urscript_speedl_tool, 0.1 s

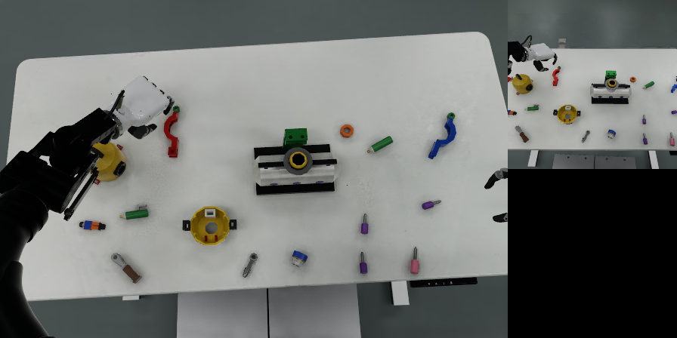R 400 739 175, -72 69 -7, -13 -4 99, 46, tips -42 119 190, -43 181 205, -49 122 151, -69 128 142, -89 134 133. L -198 882 388, 24 97 6, 63 -20 75, 29, tips 37 96 198, 41 161 211, 44 111 155, 65 115 148, 87 119 142. Camera 959, 0 95 30, 100 0 0

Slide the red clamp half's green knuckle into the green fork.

speedl(in_tool([0.000, 0.000, 0.000, 0.00, 0.00, 0.00]), a=5) # right
rq_move(118) # right
set_thumb([0.000, 0.000, 0.000]) # right
set_index([0.000, 0.000, 0.000]) # right
set_middle([0.000, 0.000, 0.000]) # right
set_ring([0.000, 0.000, 0.000]) # right
set_little([0.000, 0.000, 0.000]) # right
speedl(in_tool([-0.016, -0.004, 0.030, 0.19, 0.16, 0.37]), a=5) # left
rq_move(187) # left
set_thumb([0.000, 0.000, 0.000]) # left
set_index([0.000, 0.000, 0.000]) # left
set_middle([0.000, 0.000, 0.000]) # left
set_ring([0.000, 0.000, 0.000]) # left
set_little([0.000, 0.000, 0.000]) # left
